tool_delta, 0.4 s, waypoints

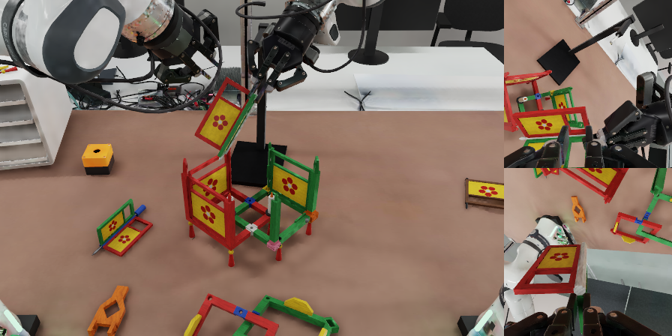R 11 365 733, -51 62 -59, 86 39 -32, 7. L -72 305 714, 37 69 62, 63 -68 38, 18. Camera 817, 0 59 81, 100 -1 0

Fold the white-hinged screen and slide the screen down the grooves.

R514500507478513476493 L532470518515477523505
